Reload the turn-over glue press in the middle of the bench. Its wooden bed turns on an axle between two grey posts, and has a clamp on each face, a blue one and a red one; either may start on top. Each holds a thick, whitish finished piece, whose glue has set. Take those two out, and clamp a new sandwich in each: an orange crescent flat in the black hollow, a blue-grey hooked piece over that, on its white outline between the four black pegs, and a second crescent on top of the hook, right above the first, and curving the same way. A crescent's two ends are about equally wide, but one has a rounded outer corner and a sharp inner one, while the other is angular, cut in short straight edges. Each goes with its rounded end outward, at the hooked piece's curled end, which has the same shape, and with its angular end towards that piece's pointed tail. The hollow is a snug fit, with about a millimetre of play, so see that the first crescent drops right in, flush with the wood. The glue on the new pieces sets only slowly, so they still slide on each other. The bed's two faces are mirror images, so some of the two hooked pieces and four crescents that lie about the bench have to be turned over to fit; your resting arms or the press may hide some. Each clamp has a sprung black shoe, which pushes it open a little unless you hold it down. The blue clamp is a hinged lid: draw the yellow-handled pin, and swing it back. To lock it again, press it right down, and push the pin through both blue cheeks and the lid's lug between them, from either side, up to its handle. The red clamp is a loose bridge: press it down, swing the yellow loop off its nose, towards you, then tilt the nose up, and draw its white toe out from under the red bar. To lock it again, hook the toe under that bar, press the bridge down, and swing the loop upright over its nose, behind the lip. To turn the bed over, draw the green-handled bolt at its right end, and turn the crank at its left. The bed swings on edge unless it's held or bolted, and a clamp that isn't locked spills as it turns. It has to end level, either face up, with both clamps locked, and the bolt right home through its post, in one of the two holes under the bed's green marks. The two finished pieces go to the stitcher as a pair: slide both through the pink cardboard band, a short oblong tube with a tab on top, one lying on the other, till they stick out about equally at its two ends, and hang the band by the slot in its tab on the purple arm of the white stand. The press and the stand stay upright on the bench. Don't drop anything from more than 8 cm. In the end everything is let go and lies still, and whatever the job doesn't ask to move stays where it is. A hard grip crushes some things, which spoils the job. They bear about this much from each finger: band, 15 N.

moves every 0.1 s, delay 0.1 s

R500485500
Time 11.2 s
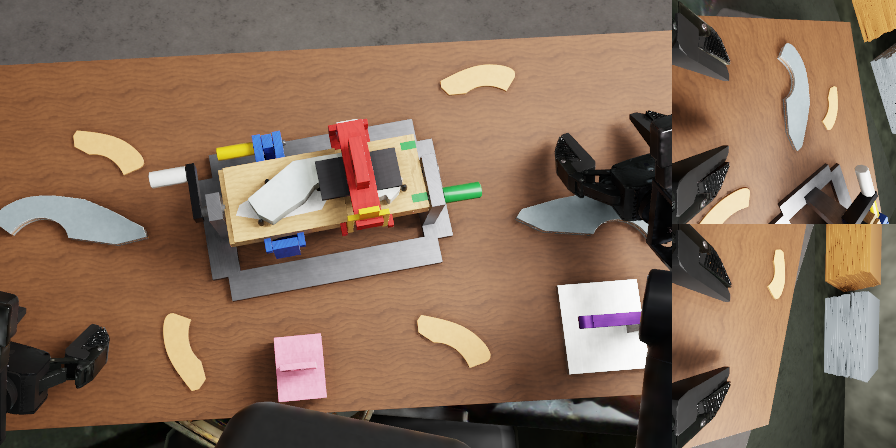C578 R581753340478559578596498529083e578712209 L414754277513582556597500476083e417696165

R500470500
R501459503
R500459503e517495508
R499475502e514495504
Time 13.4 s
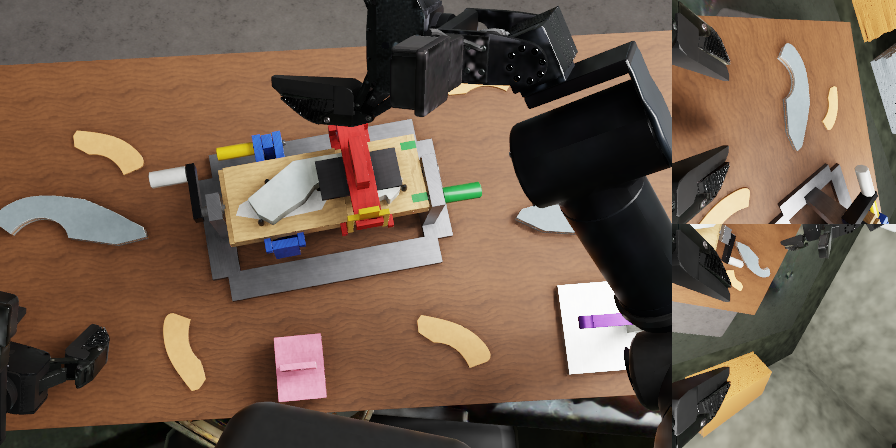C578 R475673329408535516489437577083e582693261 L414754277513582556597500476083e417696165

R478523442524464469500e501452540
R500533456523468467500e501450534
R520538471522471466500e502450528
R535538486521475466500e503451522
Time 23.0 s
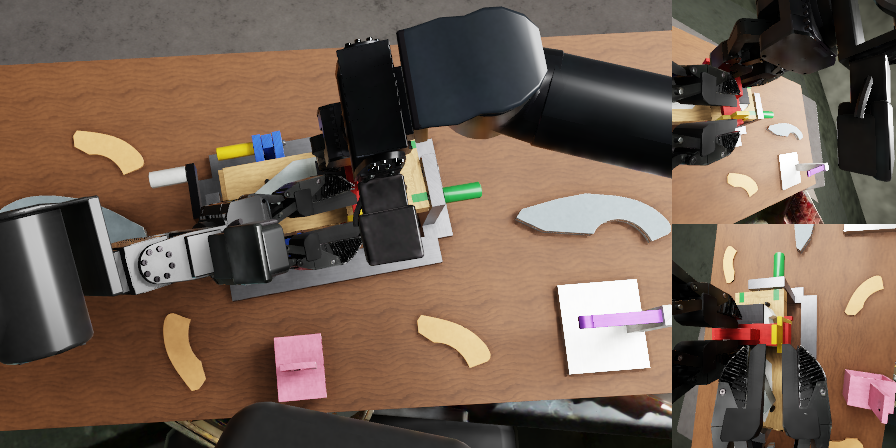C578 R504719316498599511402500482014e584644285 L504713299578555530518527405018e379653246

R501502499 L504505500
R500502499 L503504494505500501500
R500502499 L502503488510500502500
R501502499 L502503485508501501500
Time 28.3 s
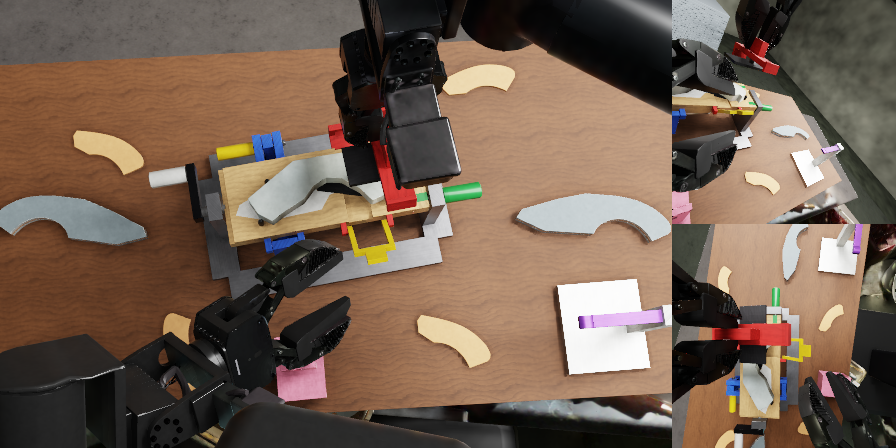C578 R512699317503599490402501481014e580633286 L501714282574544552514565425049e375657236

R506492505
hold
hold
hold
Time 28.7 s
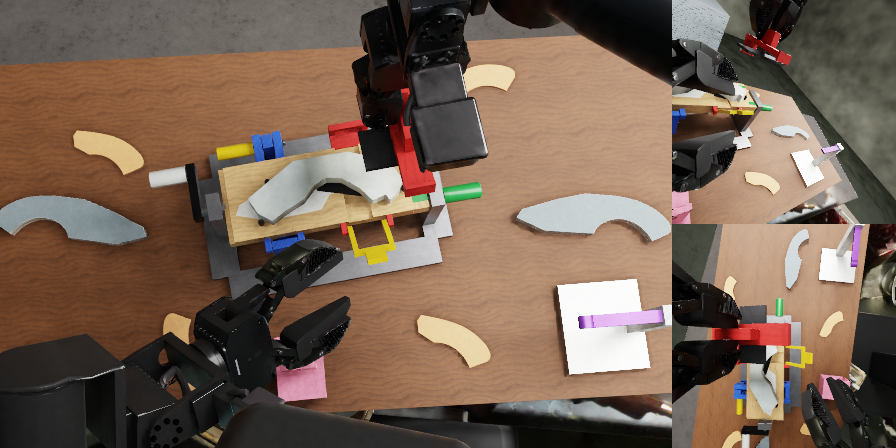C578 R515695319503600491402501482014e582628285 L501714282574544552514565425049e375657236

R501502501500501501490e501500500
R505507507502502501490e504500498
R514515516505504500490e509501497
R522522523506506501490e513501495
R529527528508507501490e517501493
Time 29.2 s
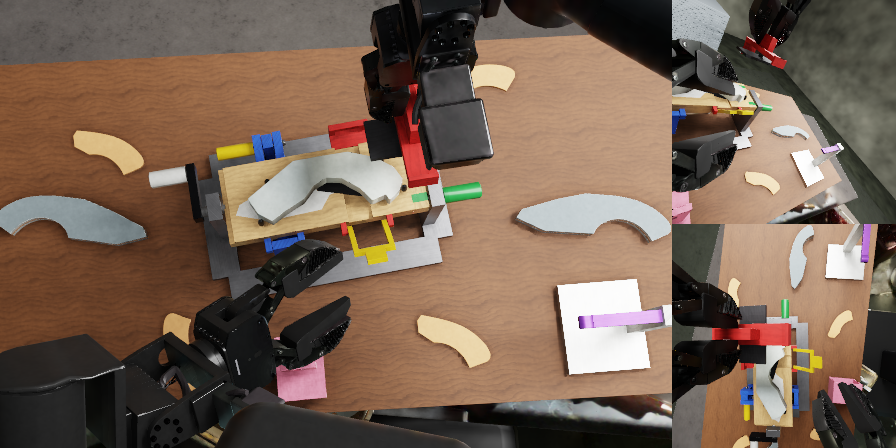C578 R518700324501600495401500486014e584628284 L501714282574544552514565425049e375657236

R538531533510507500490e520501491
R544534534511507501490e522502490
R551535534511506501490e524502488
R557535531511503500490e524503486
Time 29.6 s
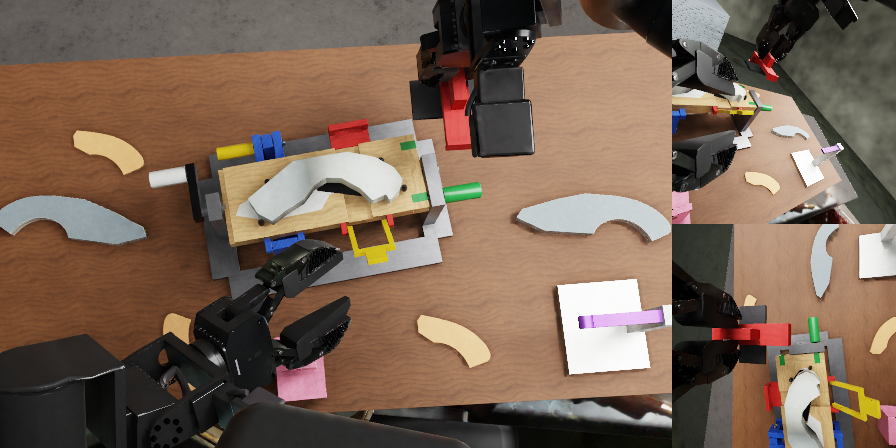C578 R534713338499599511400499495014e592628280 L501714282574544552514565425049e375657236

R560534527510501500490e524503485
R562533520509500500490e524503484
R562531514508498499490e523504483
R559530506506496499490e522504483
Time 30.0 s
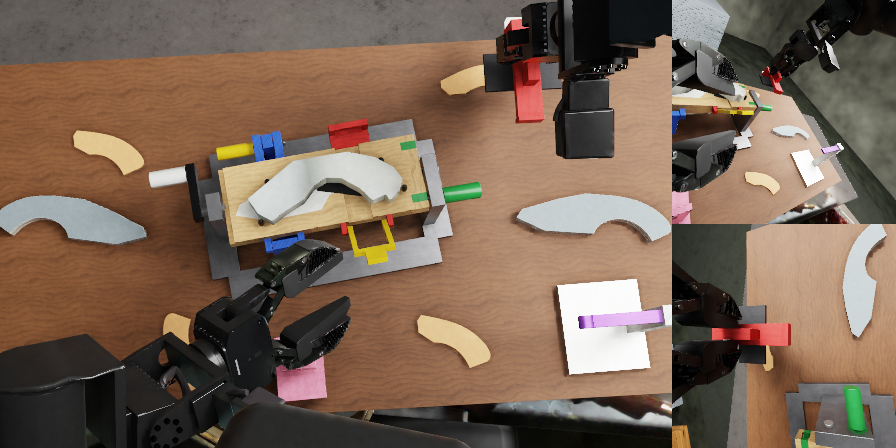C578 R558726350498596527400500495014e602630274 L501714282574544552514565425049e375657236

R553528499504495500490e520504483
R547525493502495500490e518504484
R540521490501495500490e515504486
R532517490501496500490e512503488
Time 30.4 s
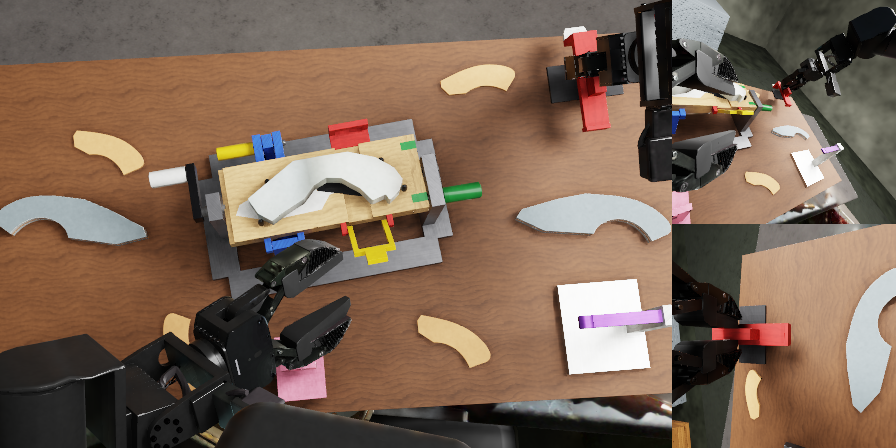C578 R579737349496595532401500486014e609631268 L501714282574544552514565425049e375657236

R523513491500497500490e509502491
R513508493e505501495
R505503498e502500498
hold
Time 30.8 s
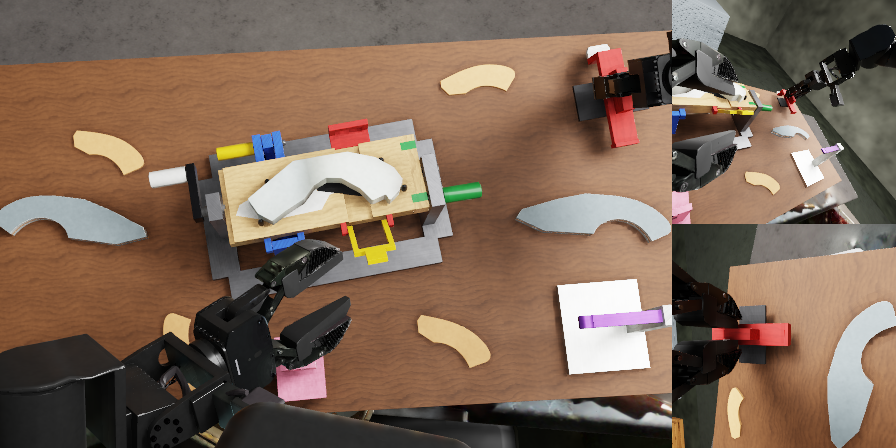C578 R587742346495595532402500482014e613632265 L501714282574544552514565425049e375657236

hold
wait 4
R500505500
R500511500
R500514499
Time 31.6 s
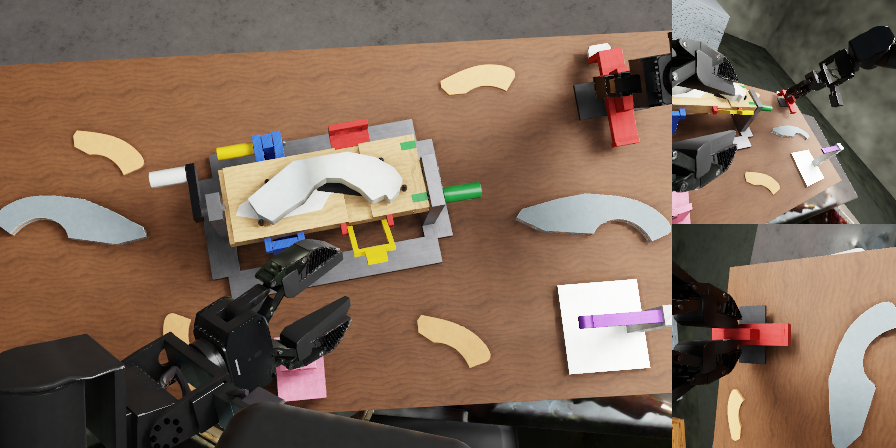C578 R587743347494594532402500483014e612633265 L501714282574544552514565425049e375657236

R501515498
R501512498
R501508498
R500503499500499500520
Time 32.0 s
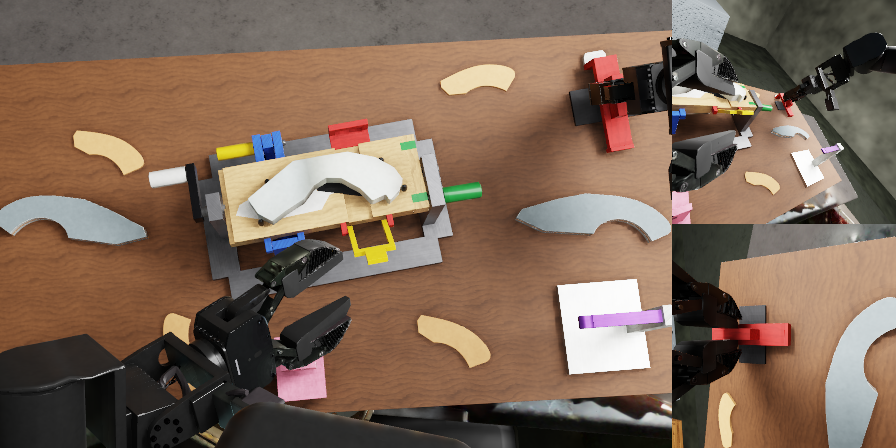C578 R587748347494595532402500483014e612635266 L501714282574544552513565425049e375657236

R500502499500499500520
R500502498499500500517
R501502498499500500508
R500502498
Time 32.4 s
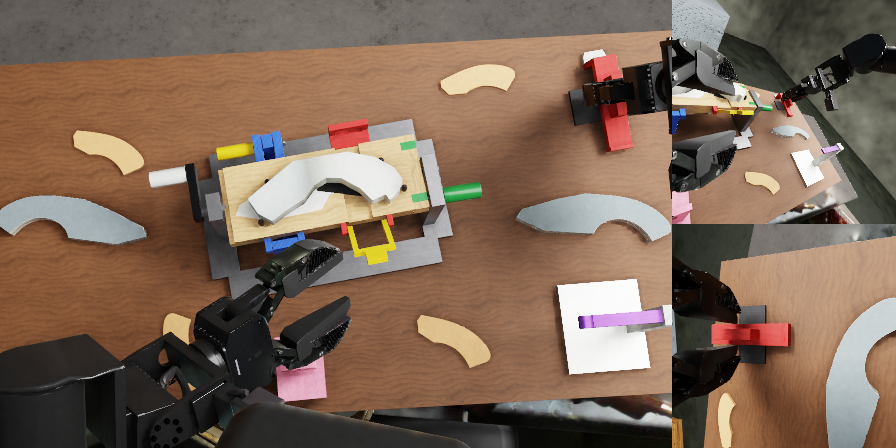C578 R587748347494594532402500482031e612635266 L501714282574544552513565425049e375657236

hold
hold
hold
R501492498
R501483495
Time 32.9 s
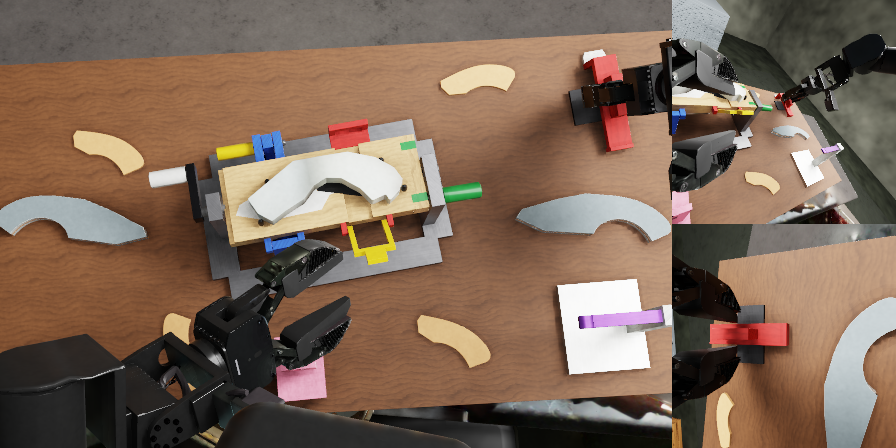C578 R587748346494595532402500482033e612635266 L501714282574544552513565425049e375657236

R500477496
R498477496
R486468494501500500516
R476460491501500500516
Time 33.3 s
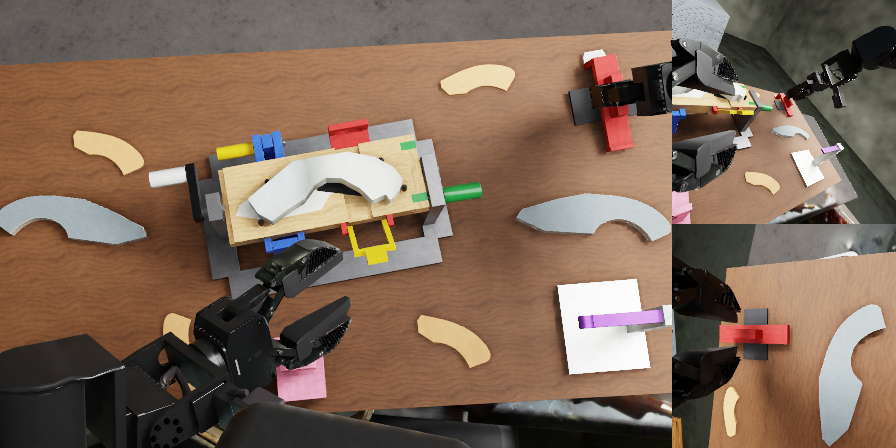C578 R587740343495595531402501482034e614632262 L501714282574544552513565425049e375657236

R480472497501499501512
R494489501501500501505
hold
hold
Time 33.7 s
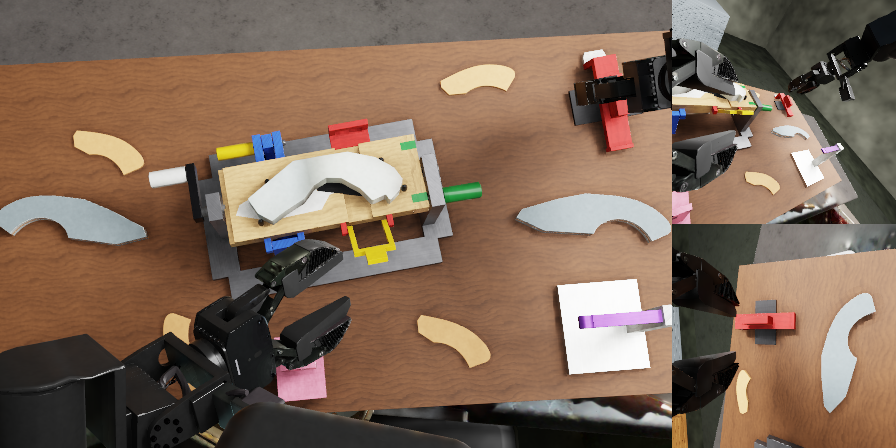C578 R581732341495595532402500482048e616628260 L501714282574544552513565425049e375657236

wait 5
L497504500499500501500e499498499
L487513500496500504500e496493493
L473525499492500507500e492487486
L460533499490499510500e489483478
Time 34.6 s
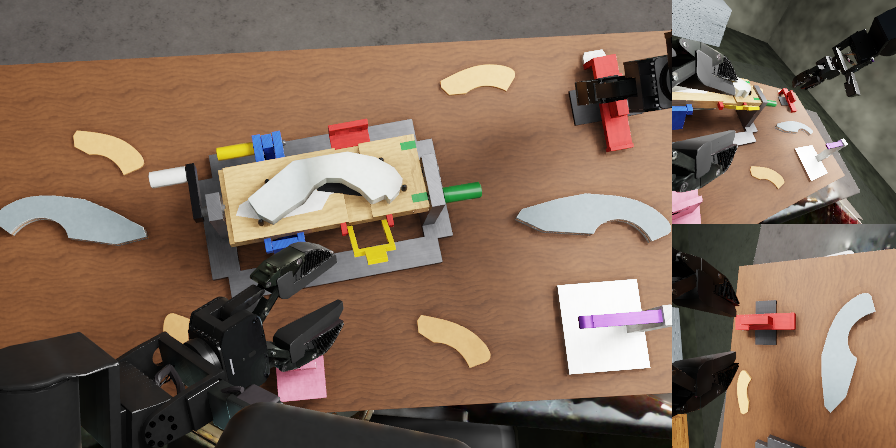C578 R581732341494595532402500482048e616628260 L498717281572549549511562422049e374655233

L450536497487497511500e488483470
L446534492484496509500e489484463
L447530488482495506500e491489457
L454524484481495502500e494497453
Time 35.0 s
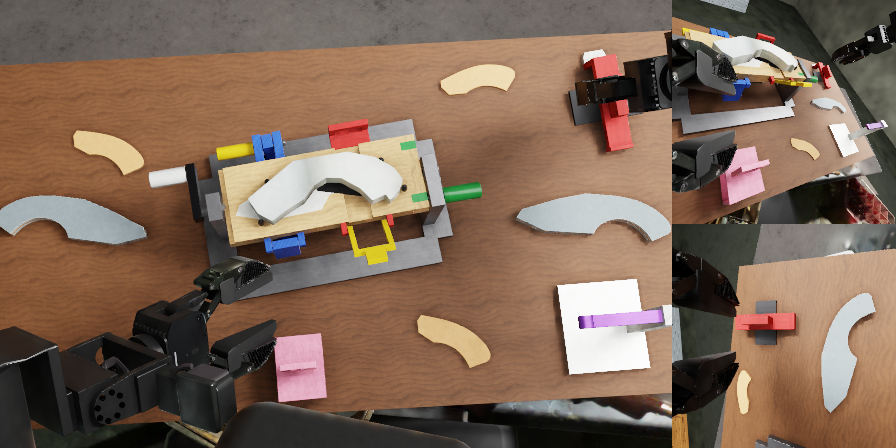C578 R581732341494595532402500482048e616628260 L478732277564567538505545411049e370649220

L467516480482495497500e498505453
L480510476483496493500e502513454
L497502476484498489500e506524457
L510495481487499486500e509529465
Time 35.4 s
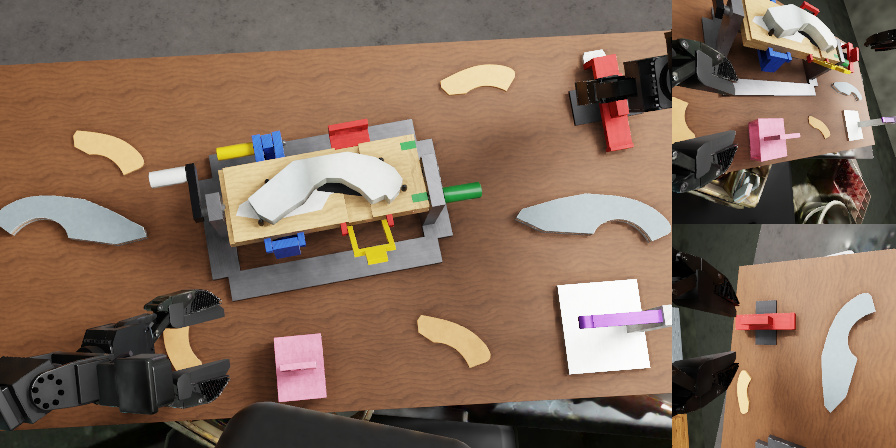C578 R581732341494595532402500482048e616628260 L467738266566572521511518402049e369651202

L517490484490501486500e511529474
L519489487492502487500e511526482
L518489491495502489500e509521489
L511493496498502493500e506513494
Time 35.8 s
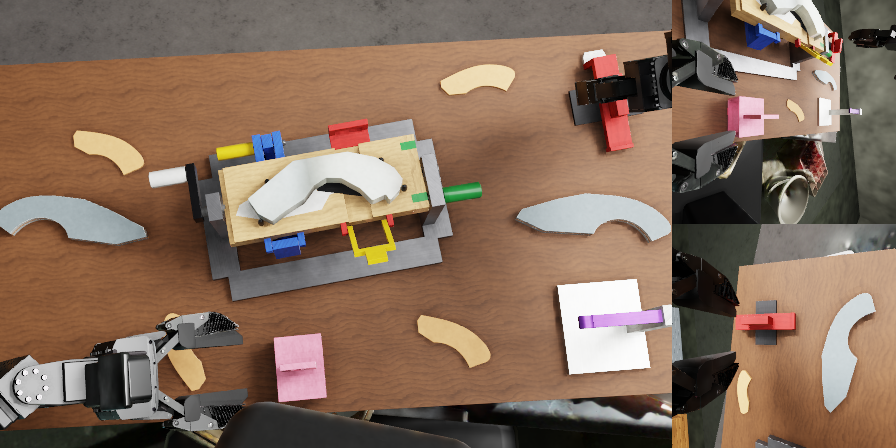C578 R581732342494595532402500482048e616628260 L473734259579560509510502401049e373661192

L504498499e502506498
hold
hold
hold
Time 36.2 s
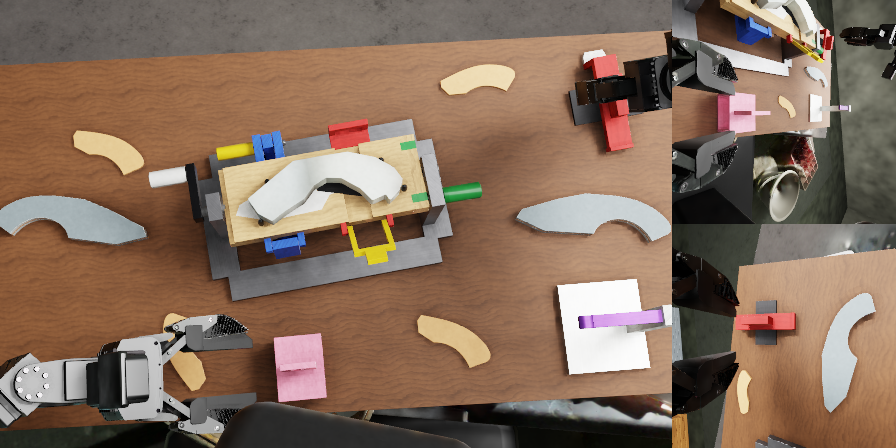C578 R581732342494595532402500482048e616628260 L475733258582557507509500400049e374664191

hold
L504504500500500501486
L507506500500500501486
L506505500500500500489
L506505501500500500481
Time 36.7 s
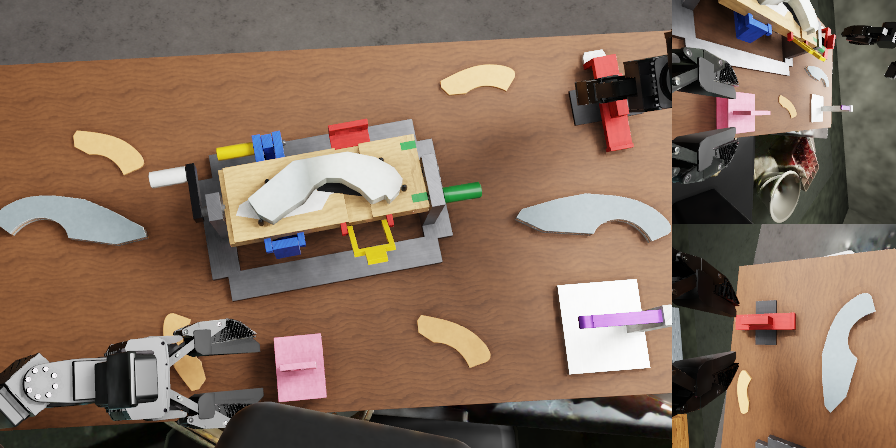C578 R581732342494595532402500482048e616628260 L477735258582557507509500400038e374665192

L506506502500500500484
L506506501500500500488
L504504501500499500495
L504503501
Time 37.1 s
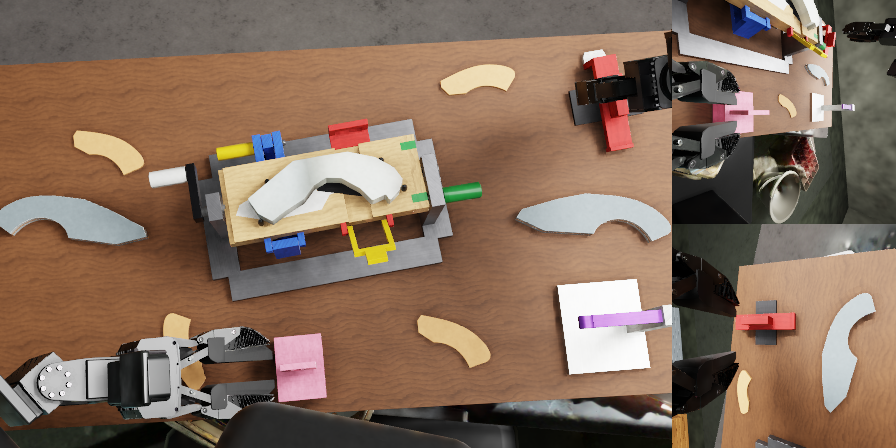C578 R581732342494595532402500482048e616628260 L480737258582557507508500400022e375668193

L504504501
L504504501
L504504501
L504504501
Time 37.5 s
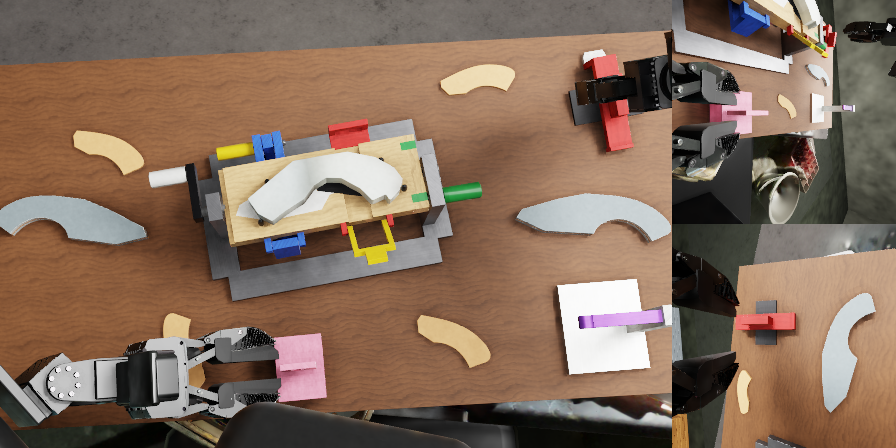C578 R581732342494595532402500482048e616628260 L481738259582557508509500400021e376670193

L502503501
L502503500
L502503500
L503503500
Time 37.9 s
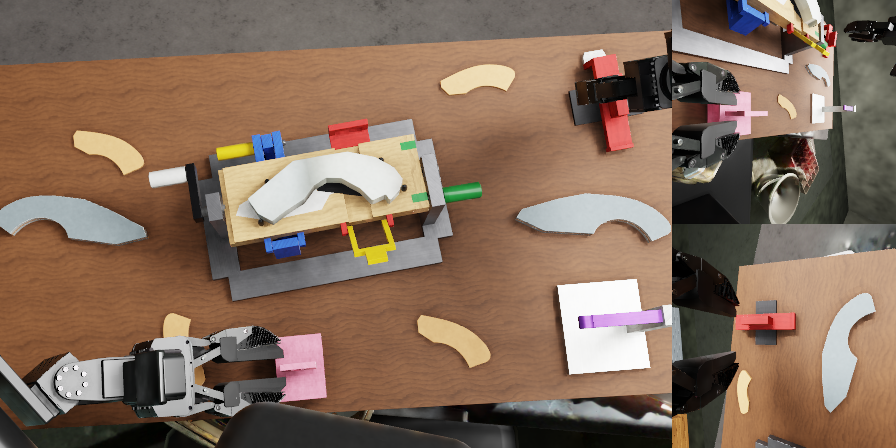C578 R581732342494595532402500482048e616628260 L483739259582557508509501400021e377672193

L503504500
L503504500
L503503500
L503503500
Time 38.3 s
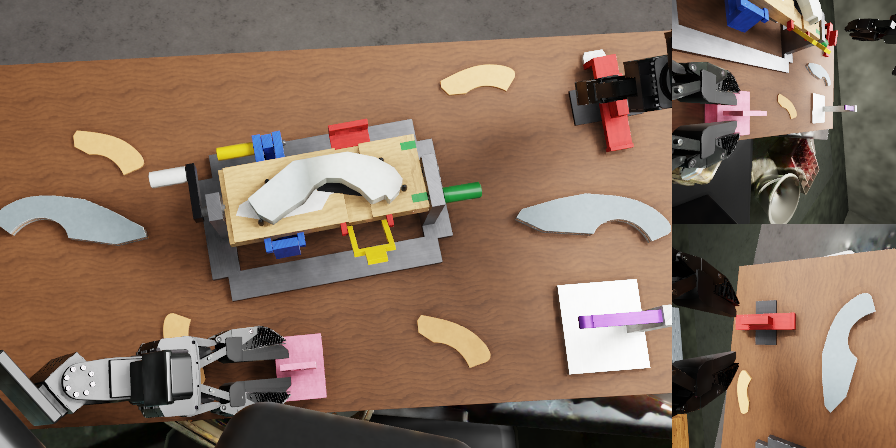C578 R581732342494595532402500482048e616628260 L484740259582557508509501400021e378674193

L502503500
L502503500
L502503500
L502502500
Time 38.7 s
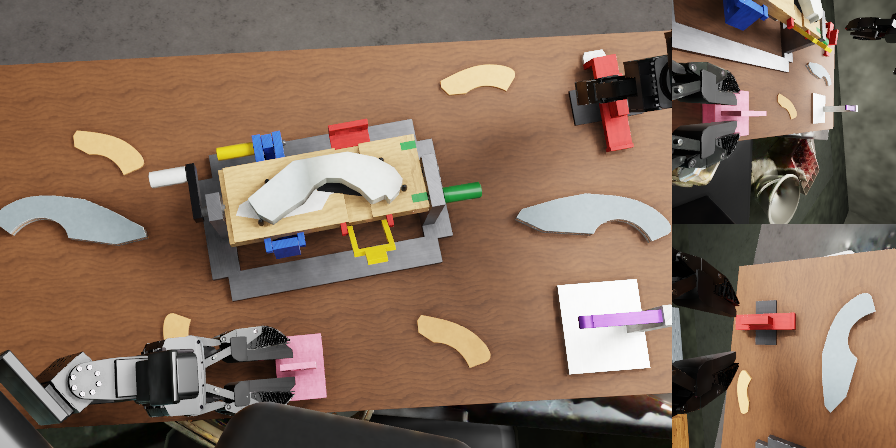C578 R581732342494595532402500482048e616628260 L485741259582557508509501400021e379676193

L500502500499500501486
L499501500499500501486
L500500500500500500490
hold
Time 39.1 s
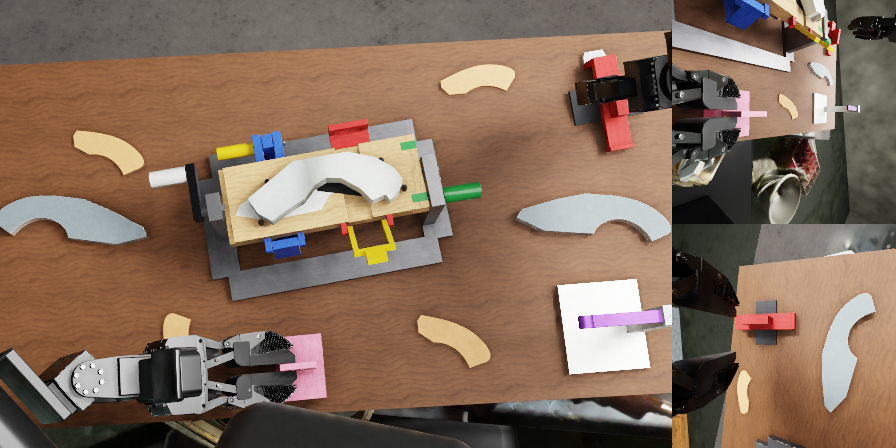C578 R581732342494595532402500482048e616628260 L485742259581558508509500400008e379677194

hold
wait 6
R496500502501500501500e500500500
R486497505502501504500e499501501
R472494508502503508500e498502503
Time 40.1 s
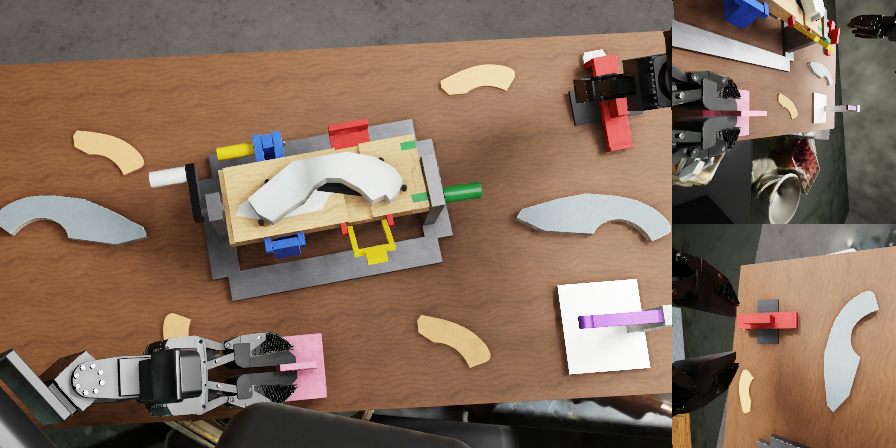C578 R580731342493594533401499483048e616629260 L485742259582557507509500400007e379677193

R459490513503505511500e497504505
R450485517504507513500e496505507
R443481518504509516500e495505507
R439478518503512519500e495506508
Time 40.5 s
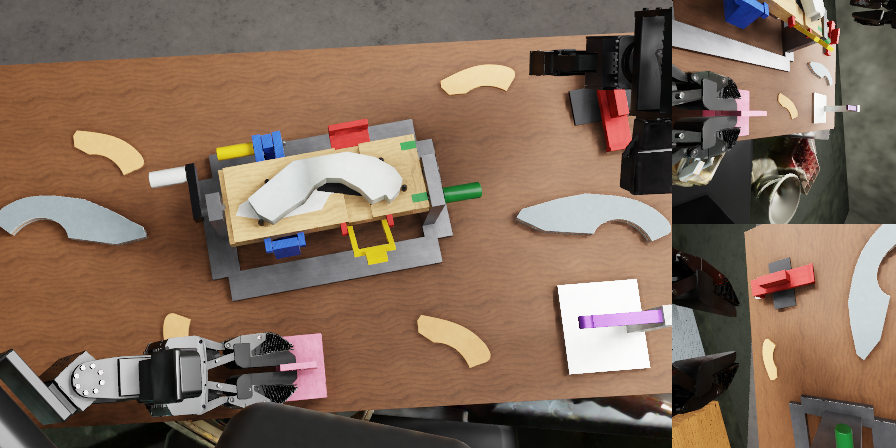C578 R562725348480590539402482493048e615630262 L485742259582557507509500400007e379677193

R440476517501515520500e494507508
R443475515499517520500e493509509
R447476512496518520500e493510509
R452479507492520520500e493511509
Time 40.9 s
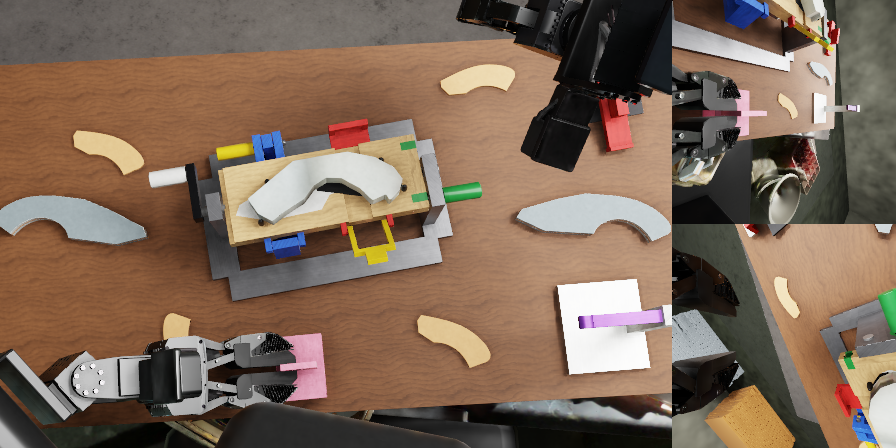C578 R539715356465582546413454516048e613633265 L485742259582557507509500400007e379677193

R459485501489521519500e493511509
R465492494485521518500e493512508
R470500486481521516500e493513508
R474505479479520513500e493513507
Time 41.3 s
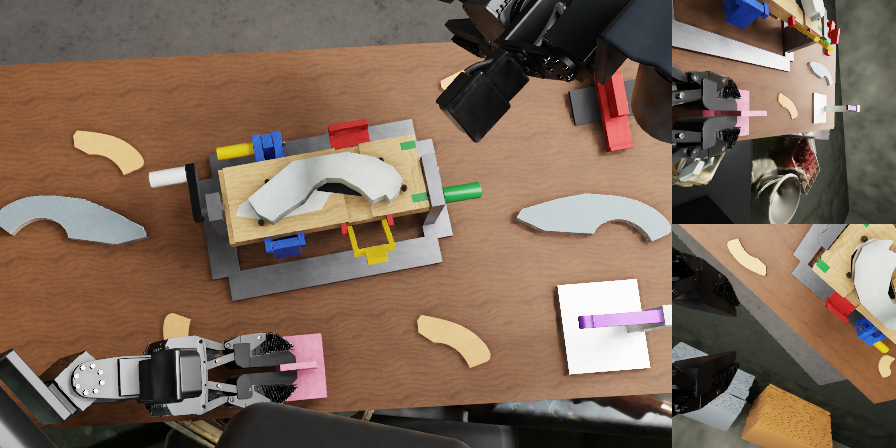C578 R524709356458580543439440552048e610637268 L485742259582557507509500400007e379677193

R476510470476518511500e493513507
R478513462474516510500e493513506
R480514456474513507500e494513505
R482514451475511505500e495513504
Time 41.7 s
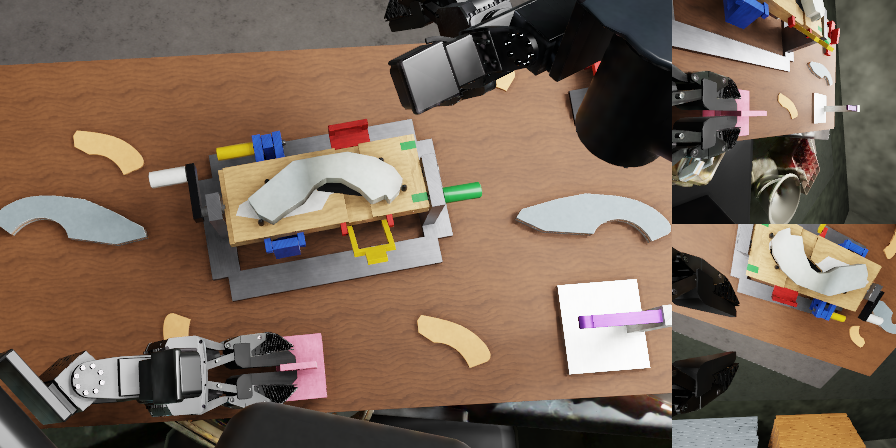C578 R515713342455586524467458585048e607642270 L485742259582557507509500400007e379677193

R484511450476509504500e495512503
R487509451478506503500e496510503
R489506456481504502500e496509502
R491504462484503501500e496508502
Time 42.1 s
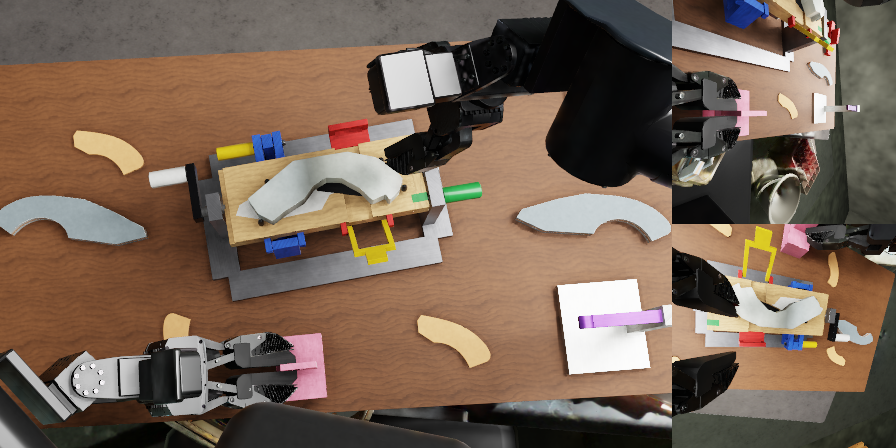C578 R510718322452588500480489597048e606647272 L485742259582557508509500400007e379677193

R493501472488502500500e497506502
R496500483493501500500e498503502
R497500493e499502500
R499501499
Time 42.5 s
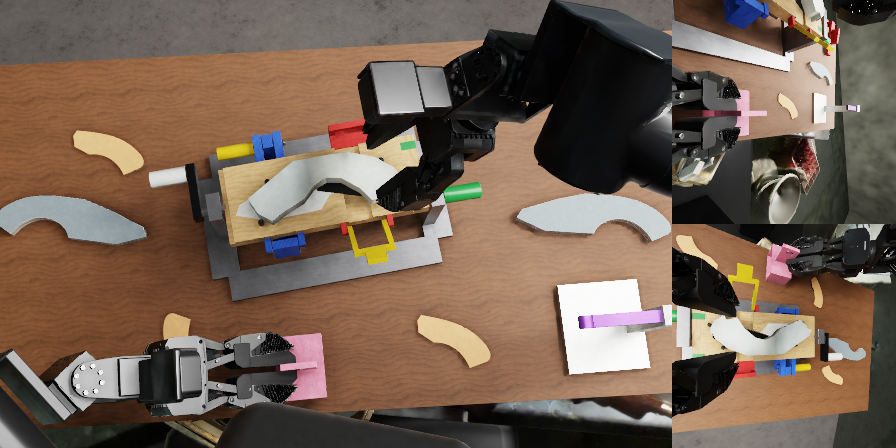C578 R508718312451587488483504598048e605648272 L485742259582557508509500400007e379677193

hold
hold
hold
R499506500500499500514
R499512500500499500514
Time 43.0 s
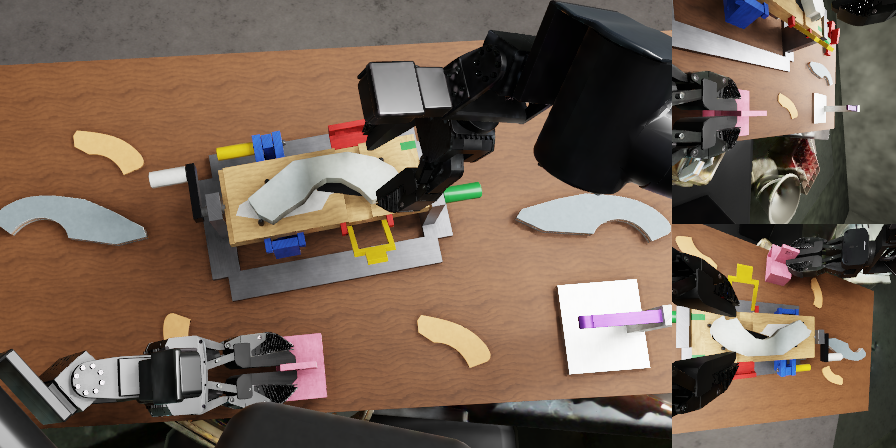C578 R508718312451586488482504598049e605649272 L485742259582557508509500400007e379677193

R499515499499500500517
R499515499499500500511
R499515500500499500507
R500516500
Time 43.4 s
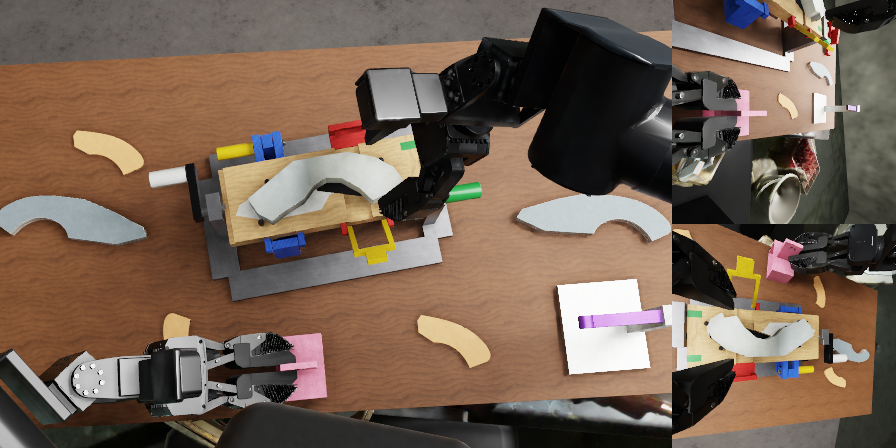C578 R508723312451586487482504598067e604651272 L485742259582557508509500400007e379677193

R500512499
R500508499
R499504500500500500471
R500503500500500500471
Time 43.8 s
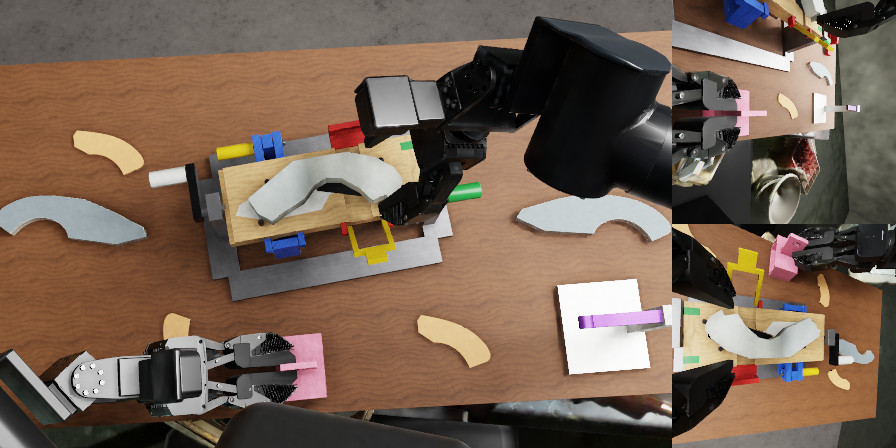C578 R508727312451586487481504598066e604653272 L485742259582557508509500400007e379677193

R500502500500500500476
R499501501500500500485
R500501501500500500485
R500501501501500500485
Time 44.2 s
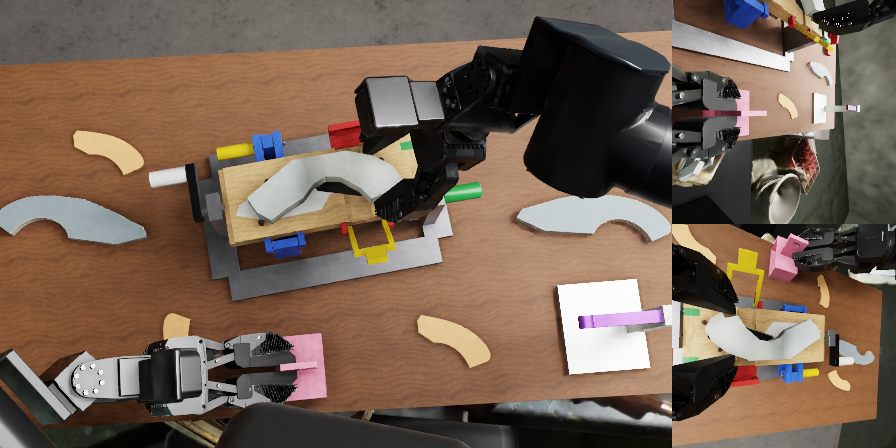C578 R508727312451586486481505598055e604653272 L485742259582557508509500400007e379677193

R500493501
R500484500
R504471492
R509464484
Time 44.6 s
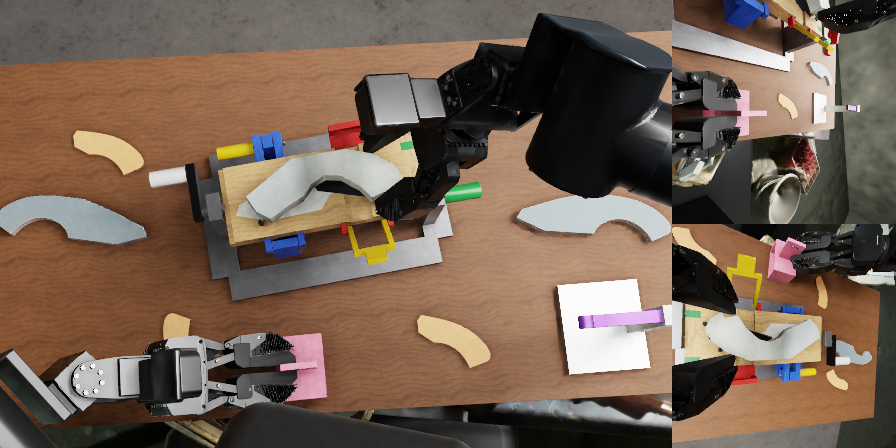C578 R508723311451586487481504598055e605651272 L485742259582557508509500400007e379677193

R511460478
R512459475
R507475486
R502492497
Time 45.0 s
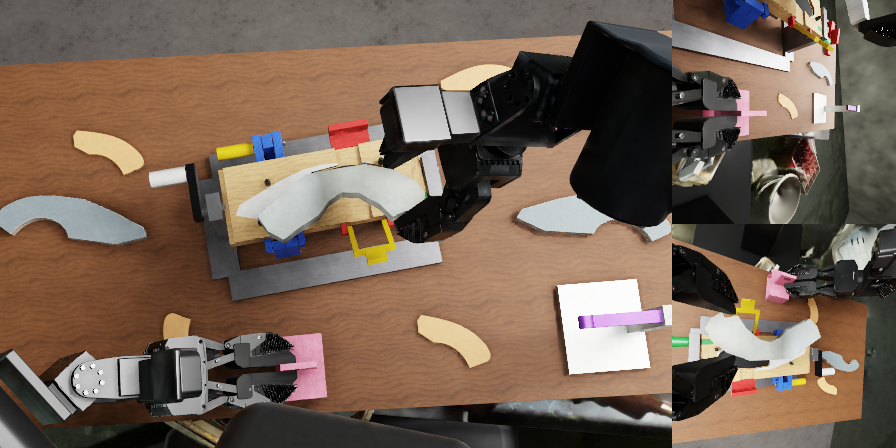C578 R512709302451586487481504598055e611645267 L485742259582557508509500400007e379677193

hold
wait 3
R505485490
R510470480
R511461478
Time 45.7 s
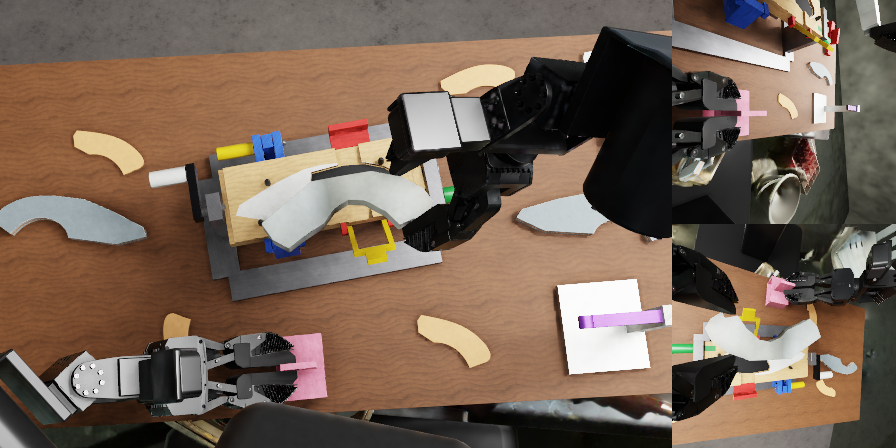C578 R514704299451586486481505598055e613642265 L485742259582557508509500400007e379677193

R511461478
R506477488
R501492498
hold
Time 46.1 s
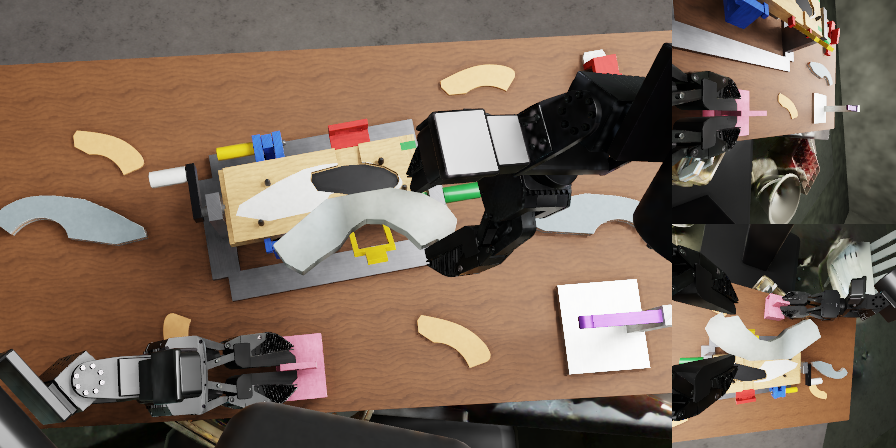C578 R518693292451586487481504598055e617637260 L485742259582557508509500400007e379677193

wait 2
R502505497499500499490e501500499
R508518489496498498490e504500495
R516534477492496497490e508502488
R521543466489494497490e511503484
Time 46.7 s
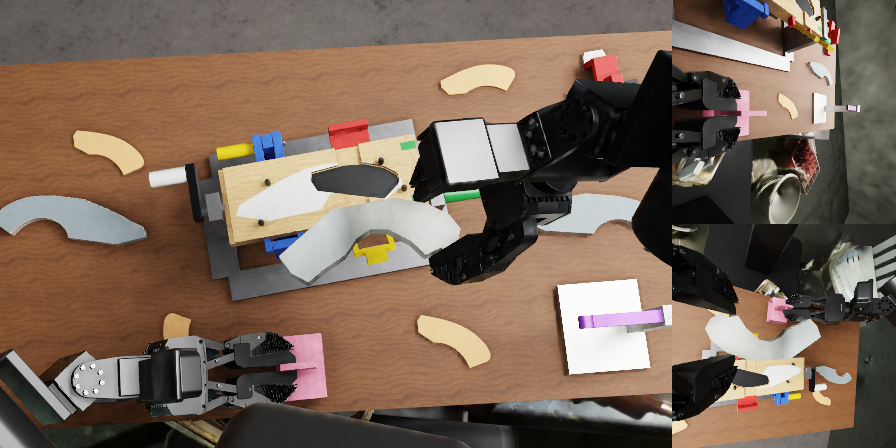C578 R520698289453587483479507598055e618638259 L485742259582557508509500400007e379677193

R521543460488494498490e511504483
R518535462489495499490e510504484
R512522473492496500490e506502489
R505509488496498500490e503500495
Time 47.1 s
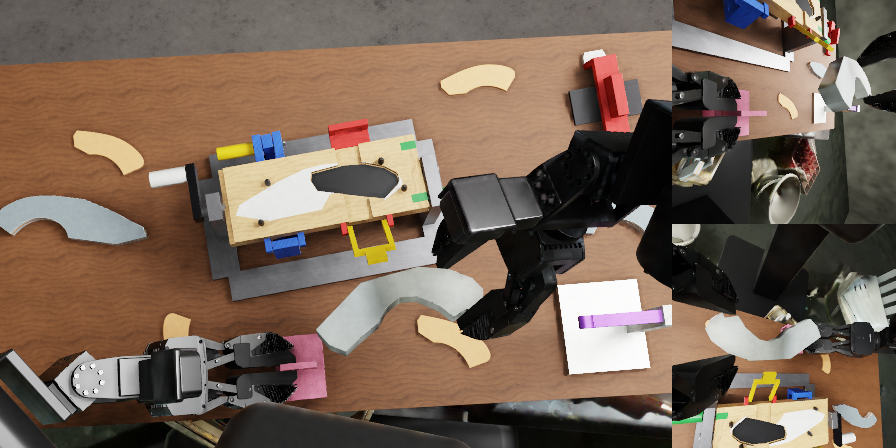C578 R527712275456584467472522593055e622639253 L485742259582557508509500400007e379677193

R501502497
hold
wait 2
R501504500501501500490e501500498
R502515501503502500490e502501496
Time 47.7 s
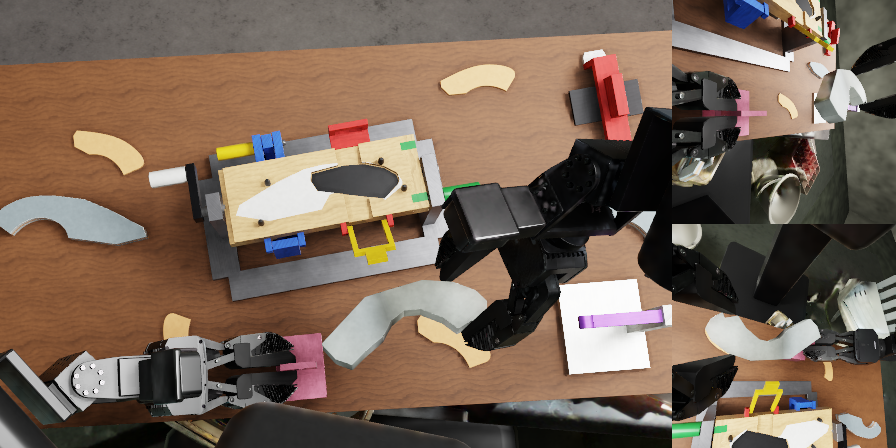C578 R528714273457583466471524593055e622639252 L485742259582557508509500400007e379677193

R505529500504503499490e503503494
R507540497505505499490e504505492
R508547493506506499490e505506489
R508548487507506500490e506506488
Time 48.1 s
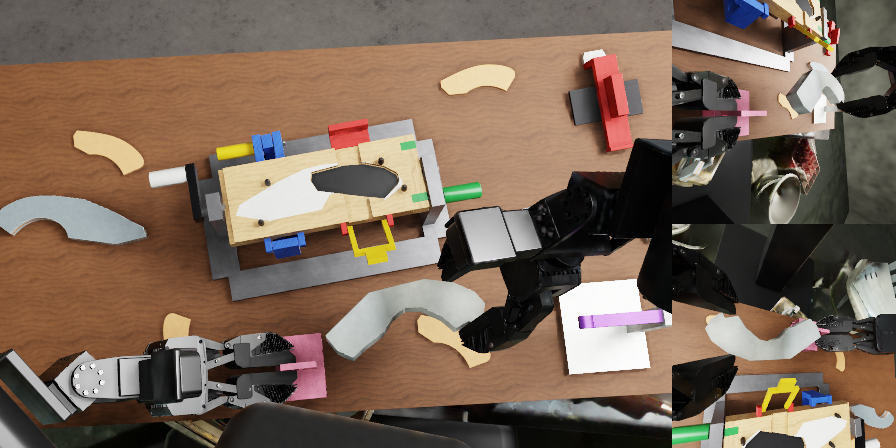C578 R530727274456586476477516596055e624640249 L485742259582557508509500400007e379677193

R507546482507506501490e506506487
R506541478505506501490e506507487
R504534476504505502490e505507487
R502526477504505502490e505505488
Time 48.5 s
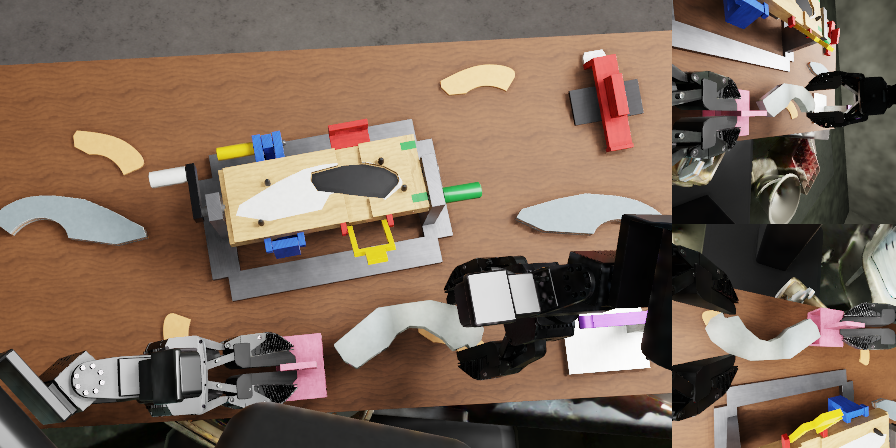C578 R532744269453588490486504599055e626643244 L485742259582557508509500400007e379677193

R501519480502504502490e504503490
R500510487501502502490e502502494
R501504494e501500497
hold
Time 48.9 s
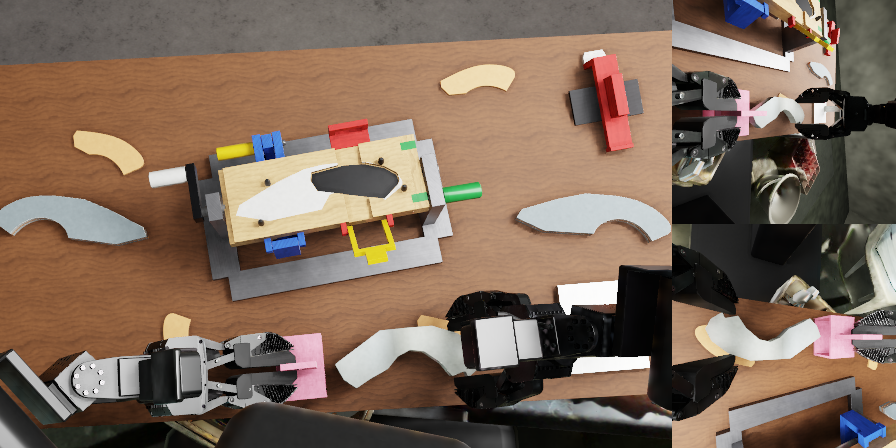C578 R533751263450587495491500600055e627644241 L485742259582557508509500400007e379677193

hold
hold
hold
R494500500
R488501499501500500490
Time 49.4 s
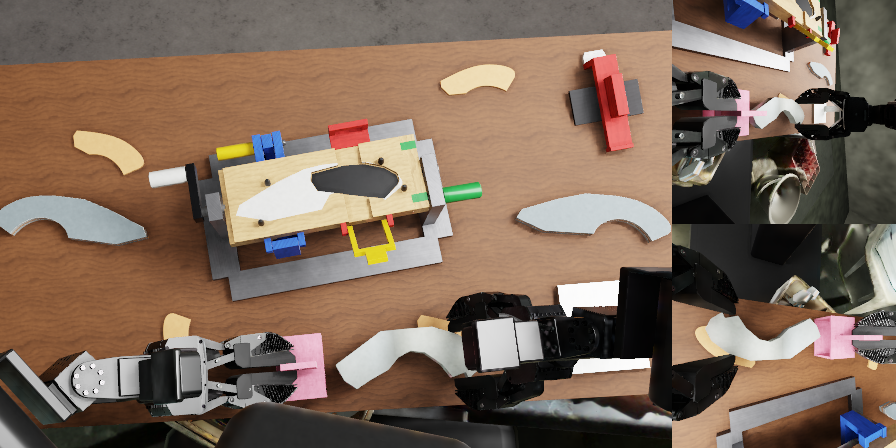C578 R532751263450586495491500600055e627644241 L485742259582557508509500400007e379677193

R486502497501500501490
R486502497
R486501497
R487501499
